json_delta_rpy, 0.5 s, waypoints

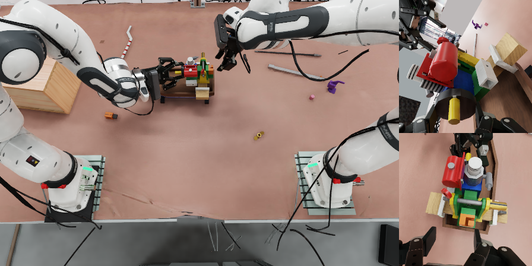R 395 -82 230, -2 43 -90, 100 6 1, 58. L 417 74 160, 39 -90 -22, -50 -1 -86, 56. Camera -225 8 1027, 37 -1 -93, -2 -100 0

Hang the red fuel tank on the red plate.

{"right": {"position": {"x": 14.7, "y": 2.2, "z": -17.3}, "rotation": {"roll": 1.8, "pitch": 0.1, "yaw": -4.4}}, "left": {"position": {"x": 0.0, "y": 0.1, "z": -0.1}, "rotation": {"roll": 0.0, "pitch": 0.3, "yaw": 0.6}, "grip": 0.18}}
